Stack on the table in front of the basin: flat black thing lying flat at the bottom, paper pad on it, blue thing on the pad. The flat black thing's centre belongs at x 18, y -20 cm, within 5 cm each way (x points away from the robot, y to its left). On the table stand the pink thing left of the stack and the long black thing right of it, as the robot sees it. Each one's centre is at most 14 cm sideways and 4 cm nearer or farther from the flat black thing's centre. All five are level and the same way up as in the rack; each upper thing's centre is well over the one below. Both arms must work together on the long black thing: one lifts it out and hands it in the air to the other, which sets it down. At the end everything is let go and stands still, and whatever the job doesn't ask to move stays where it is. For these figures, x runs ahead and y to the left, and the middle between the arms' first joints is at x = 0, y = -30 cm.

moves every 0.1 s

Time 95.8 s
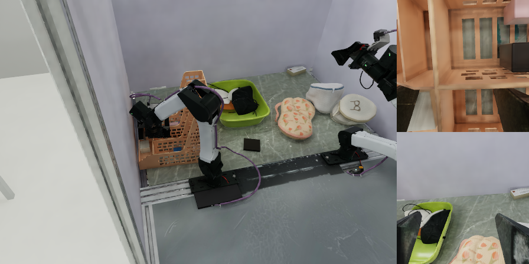C542 R639626509466480592590521538090 L444722486490575566599503513089

L505500495493499498500
L504499493491498498500
L502498493490497499500
L500495494489497499500
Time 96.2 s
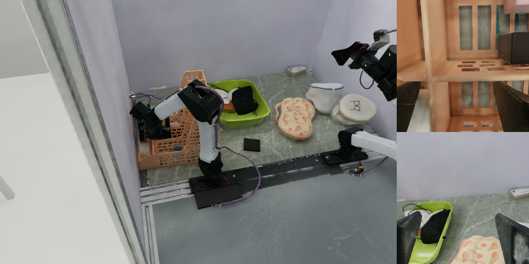C542 R639626509466480592590521538090 L446723483491579560599500515089

L499494495490498500500
L499494495490498500500
L499496496491498500500
L499496497492499500500
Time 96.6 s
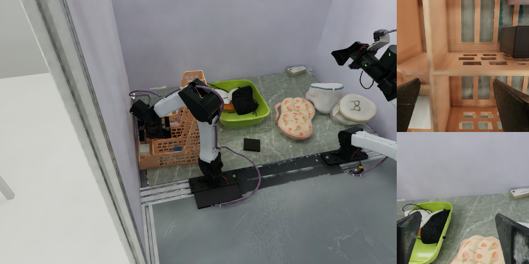C542 R639626509466480592590521538090 L446723481490584554599501516089

L499496499494499500500
L499496499495499500500
L499496501496500500500
L498495503497500501500
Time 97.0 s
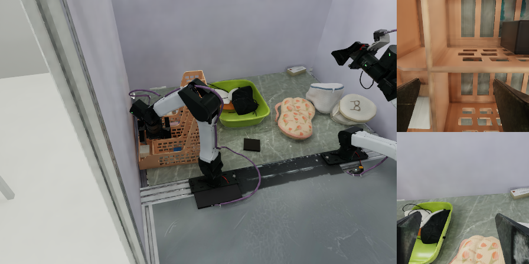C542 R639626509466480592590521538090 L446723480491586551598500517089

L498494504
L498494504
L498494505
L497496504
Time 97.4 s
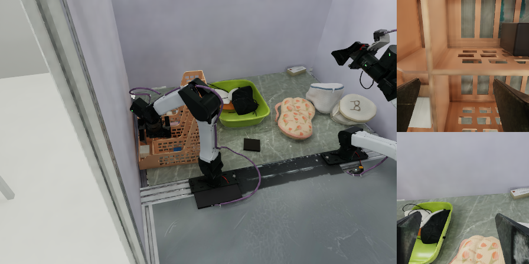C542 R639626509466480592590521538090 L446722480490586549599501517089

L498498502
hold
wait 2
L500498500
L500496501
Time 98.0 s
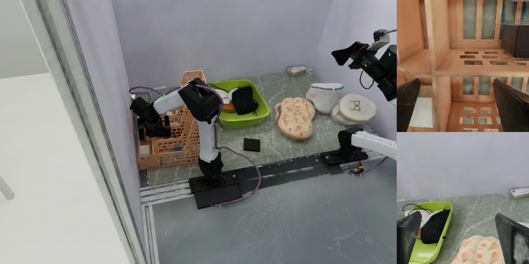C542 R639626509466480592590521538090 L446722480490587549598502517089

L501491501
L501486501
L501482501500499500500
L502479500499499500500
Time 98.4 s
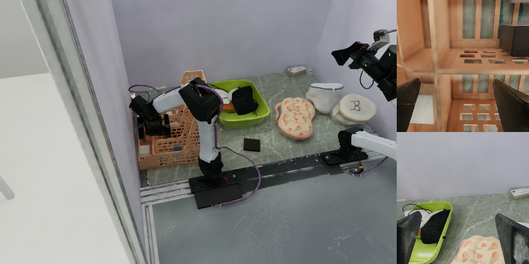C542 R639626509466480592590521538090 L446720481491587548598501518089

L505481496495495501500
L507485491491492501500
L509489487488489501500
L508492484486488500500
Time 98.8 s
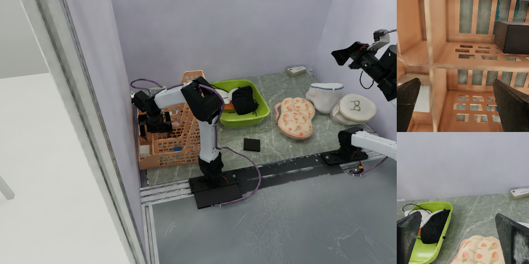C542 R639626509466480592590521538090 L448718480490591540597501523089

L506494483485487501500
L505495482485486501500
L505498482486487501500
L504501483487487500500
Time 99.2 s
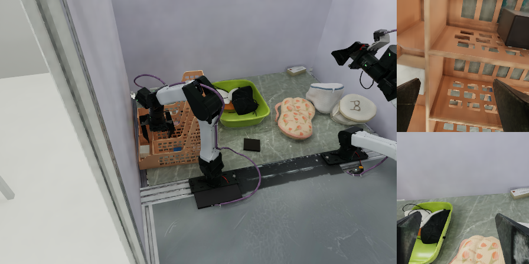C542 R639626509466480592590521538090 L450717476486595526594505533089

L503501486490491500500
L502503490493493500500
L502505492494495500500
L502507494496497501500
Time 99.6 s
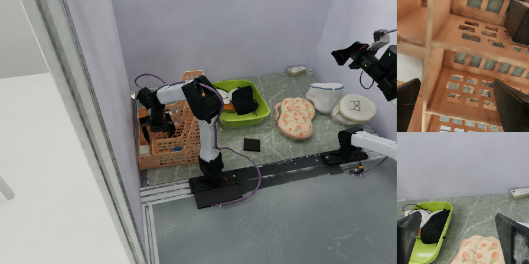C542 R639626509466480592590521538090 L450718474484597519592507538089

L503509495497498500500
L503508495
L503509495
L503509495
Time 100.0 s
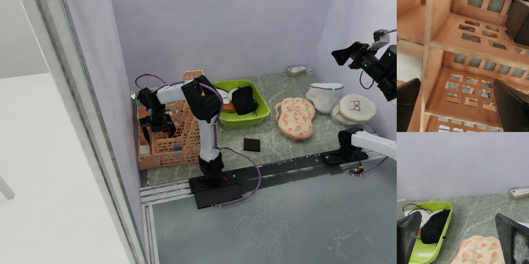C542 R639626509466480592590521538090 L450718474484597517592508539089

L503509495
L502508496
L502507496
L502507496
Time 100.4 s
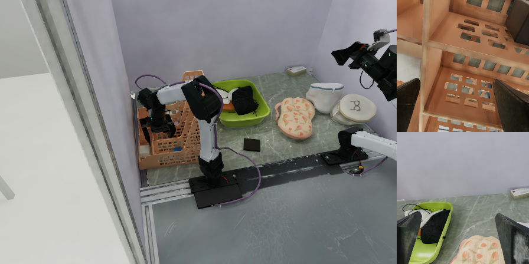C542 R639626509466480592590521538090 L451719474484597517592508539089

L502507496
L502506497
L500503499
hold
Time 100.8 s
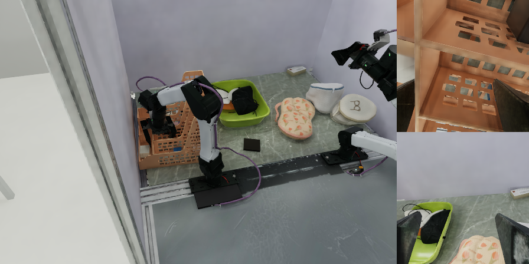C542 R639626509466480592590521538090 L451720473484597516592508539089

hold
hold
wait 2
L501501499
L501503499
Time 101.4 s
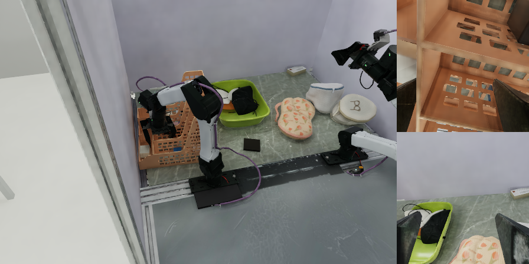C542 R639626509466480592590521538090 L451720473484597516592508539089

L501505499
L500506500
L499506501
L499506501
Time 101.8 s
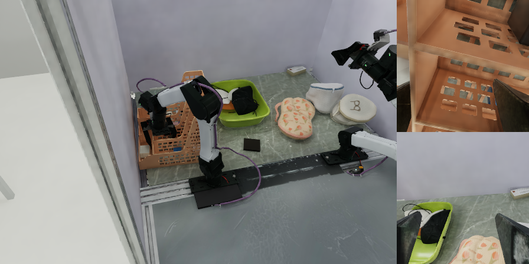C542 R639626509466480592590521538090 L451722472485598516592508539089

L498505501
L499505501
L495503500501499501500
L492501498501499502500
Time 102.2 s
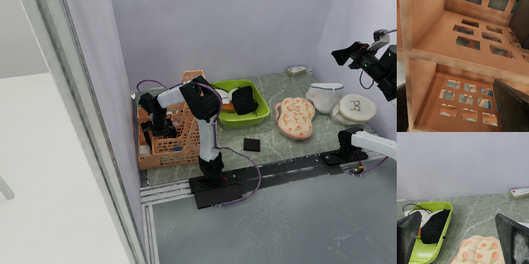C542 R639626509466480592590521538090 L451724472484597516592508539089

L489499499501499503500
L488498499501499503500
L488498499500499504500
L487497499500499504500
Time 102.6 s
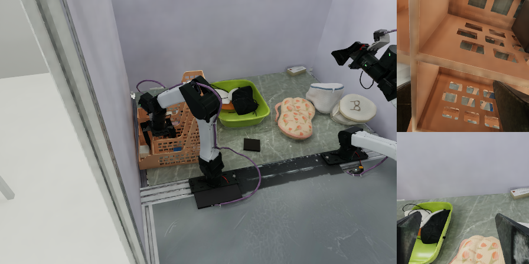C542 R639626509466480592590521538090 L450724473483597517591509540089

L487496499500499504500
L486496500501500504500
L487494500501500504500
L487493500501499504500
L487492500501499504500
L487490500501499504500
L486489500501499504500
L486487500501499504500
L486486500501500504500
L487486501501500503500
L488486501501500503500
L488487501501500503500
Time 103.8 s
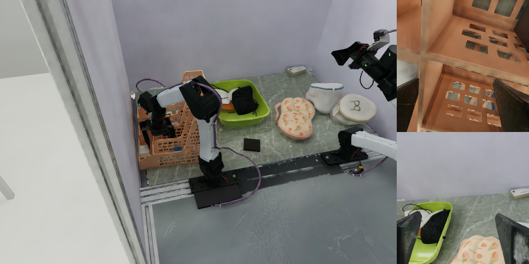C542 R639626509466480592590521538090 L449722473482597517591510540089

L490489500501500503500
L491491499
L491491499
L492491500
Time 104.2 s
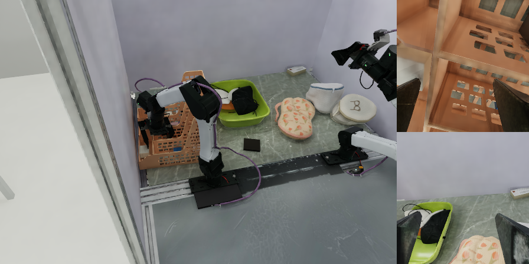C542 R639626509466480592590521538090 L447721473480597517590511541089

L495493500
L499496500
L502499499
L502499499
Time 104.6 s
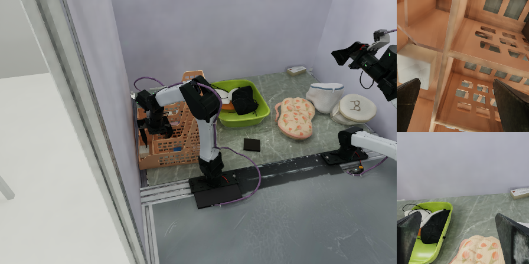C542 R639626509466480592590521538090 L446720473480596517591512540089

hold
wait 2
L499498499499501501494
L497498498498502501494
L495498498496504501481
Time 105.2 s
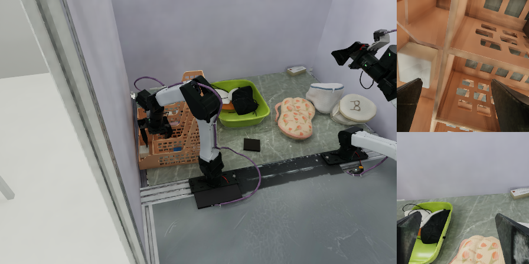C542 R639626509466480592590521538090 L446720472479596516591513539082

L493498499495506501485
L492497501494508501476
L493500503493509500486
L495504501492509498479
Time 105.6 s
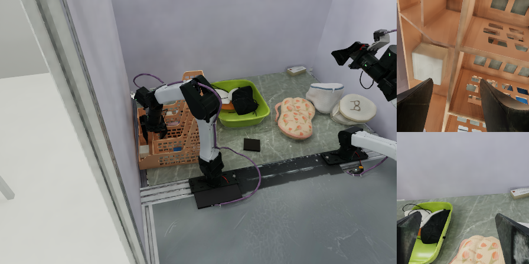C542 R639626509466480592590521538090 L444717473477596514593517533055

L496507499492508498488
L499507499493506498491
L502507500495504498500
L505508501497503498500
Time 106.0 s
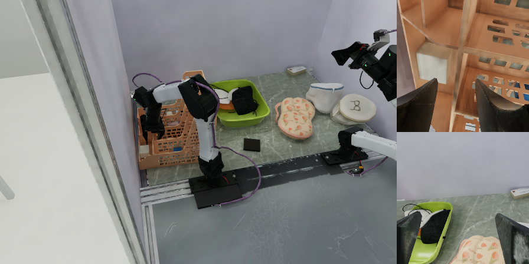C542 R639626509466480592590521538090 L443717472478597511594518528045

L508509503497502498500
L509510504498502498500
L510511504498502498500
L510513502498501497500
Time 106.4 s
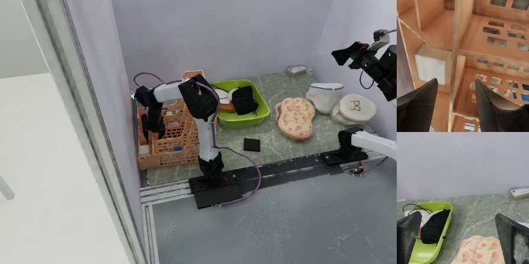C542 R639626509466480592590521538090 L443717473478597511595518527045

L509515500498500497500
L508515500498500498500
L507515500
L506513502
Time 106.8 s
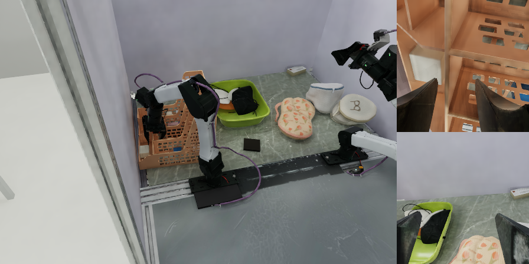C542 R639626509466480592590521538090 L444718472479597510595518526045

L505512503
L504511503
L505511503
L504510502
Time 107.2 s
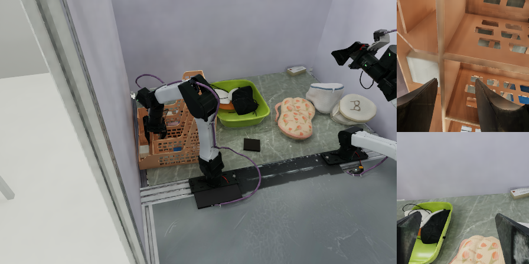C542 R639626509466480592590521538090 L445719472479597510595518525045

L503508501
L501505500
L501503500
hold
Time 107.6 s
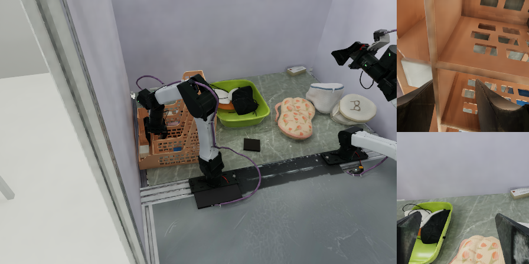C542 R639626509466480592590521538090 L446721473480597510595517526045

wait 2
L500501500
L501503500
L501505500
L501506500
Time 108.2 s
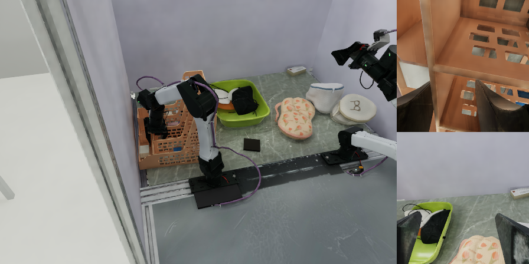C542 R639626509466480592590521538090 L446722473480598509595517526045

L500506500
L499506500
L499504500
L499503500
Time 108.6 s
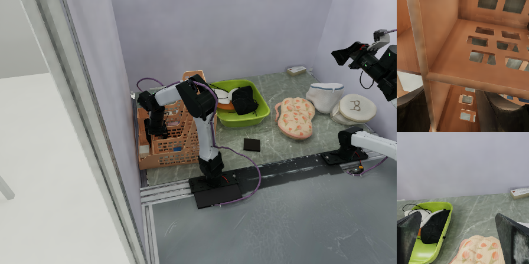C542 R639626509466480592590521538090 L446723473480598509595517526045

L497501499
L494500497500499501500
L492500497
L490499497500499502500
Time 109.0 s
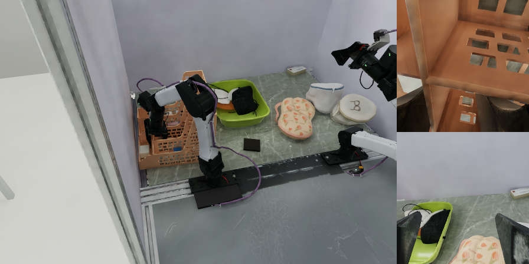C542 R639626509466480592590521538090 L446724473480598509595517526045

L489497498501499503500
L487495499501499504500
L486494499501499505500
L486494499501499505500
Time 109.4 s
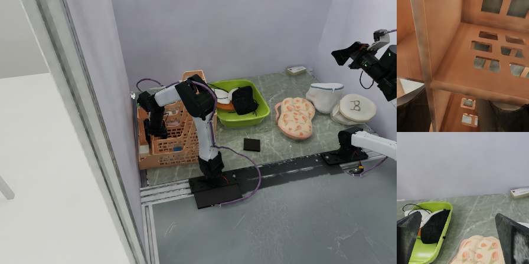C542 R639626509466480592590521538090 L445724473479597509595518526045

L487494499501499505500
L487494499501499504500
L487494499501499504500
L487494499501499504500
L487494499501499504500
L487494499501499504500
L488494499501499504500
L488494500501499504500
L489494500501500504500
L491494501501500504500
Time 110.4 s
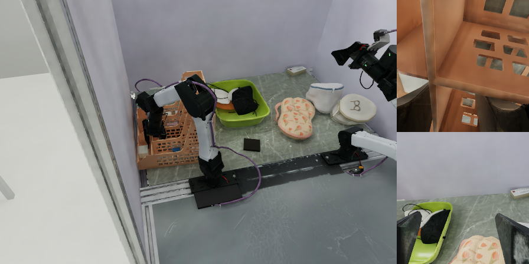C542 R639626509466480592590521538090 L443724472478597510594518528044

L493495502501501504500
L495496502500501503500
L496496502
L496496502
L496496502
L496496502
L496497502
L496497502
L496497502
L496497502
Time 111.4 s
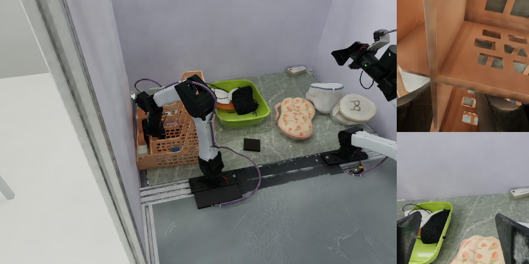C542 R639626509466480592590521538090 L443724472478597509594519527044

L497497502
L497498502
L497498502
L497498502
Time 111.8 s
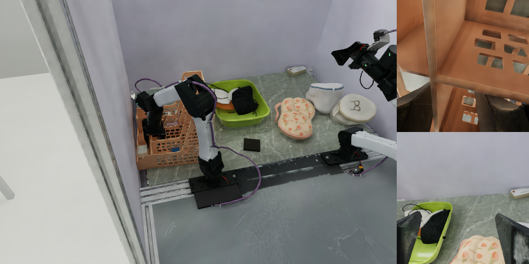C542 R639626509466480592590521538090 L443723472477597509594519527044

L497498502
L497498502
L497498502
L497498502
L497498502
L497498502
L497498502
L497497502
L497496502
L497495502
L497494502
L497493502
L497492502
L497492502
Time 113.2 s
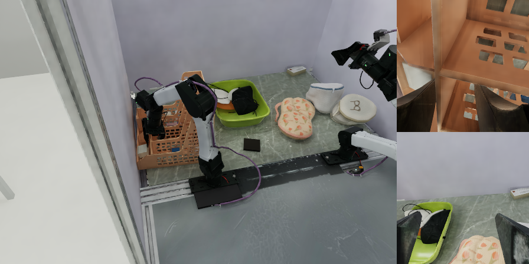C542 R639626509466480592590521538090 L443722472477597509594520527044

L497494502502500501500
L497495502
L497497501
L498499501
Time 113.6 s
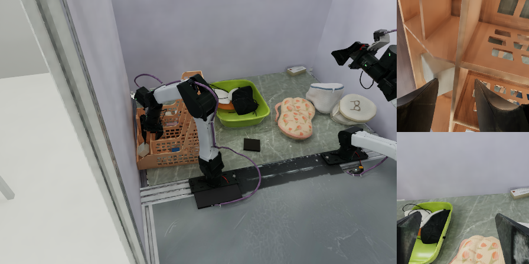C542 R639626509466480592590521538090 L438718474470595511593526527044

L505504499501500495500
L518511495499500490500
L518511495499500490500
L518511495499500490500
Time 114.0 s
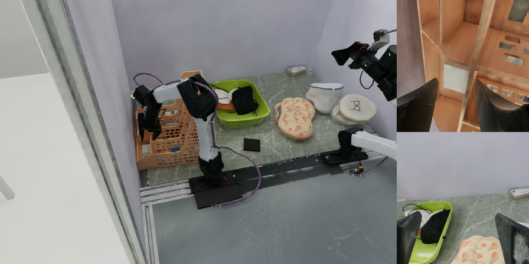C542 R639626509466480592590521538090 L437717474468594511592528527045

L518511495499500490500
L518511495499500490500
L518511495499500490500
L518511495499500490500
L517511494499500490500
L517510494498500491500
L515510495498500492500
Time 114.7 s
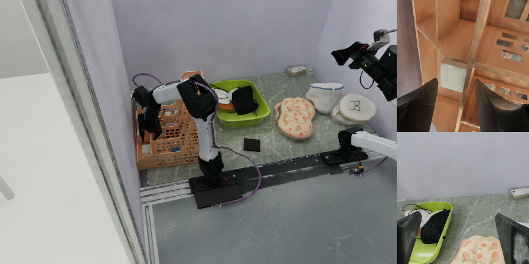C542 R639626509466480592590521538090 L438717473471595512593525527045

L513508496498500494500
L509507498498500496500
L506506498498500497500
L504505499
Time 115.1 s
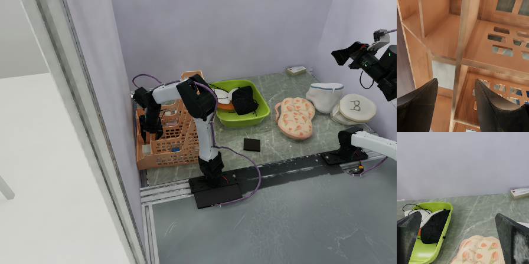C542 R639626509466480592590521538090 L440719472475596510594521527045

L502503499
hold
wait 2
L502500501
L505500503500501501500
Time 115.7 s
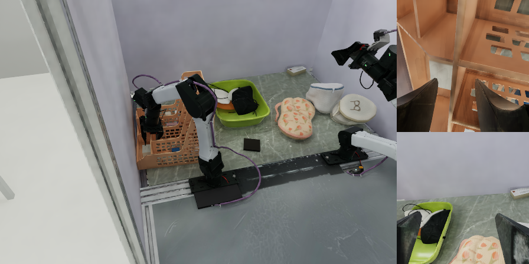C542 R639626509466480592590521538090 L441719472476597510594520527045

L509500503
L512500503
L512498503
L509495503
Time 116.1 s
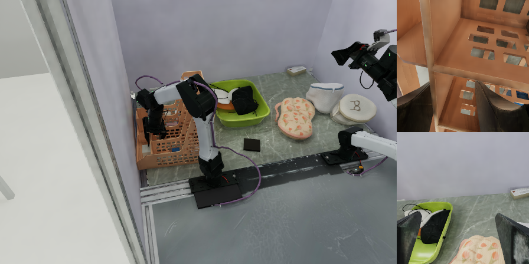C542 R639626509466480592590521538090 L444721473479597509595518526045

L507492502501500504500
L506491502502500504500
L507491502501500504500
L510492502501500503500
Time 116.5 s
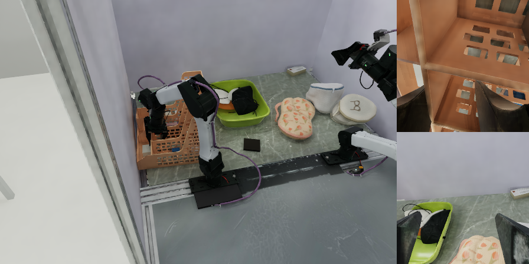C542 R639626509466480592590521538090 L445721473477597509594520526045

L512493503
L513493503
L512494503
L511494503
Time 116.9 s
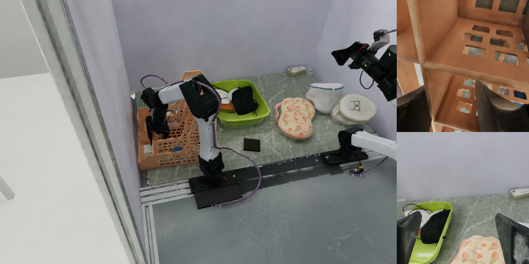C542 R639626509466480592590521538090 L447720473475597508594522526045

L510495502
L509495502
L503495500502500500500
L498495499503499499500
L497494499
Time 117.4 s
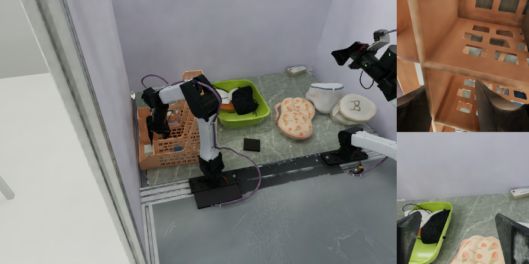C542 R639626509466480592590521538090 L447720473475597508594522526045

L498494500504499497511
L497493500505498496511
L496492500506497495522
L493490501507496494515
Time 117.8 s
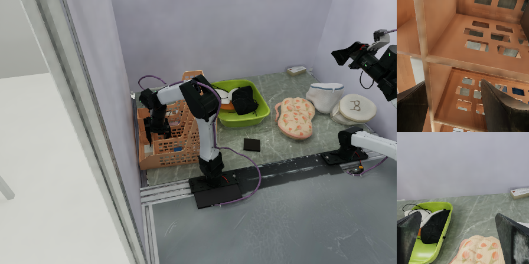C542 R639626509466480592590521538090 L448720472480597511594516530064

L493490503508496493524
L494491503508496492515
L496493503506497493517
L498495502505498494508
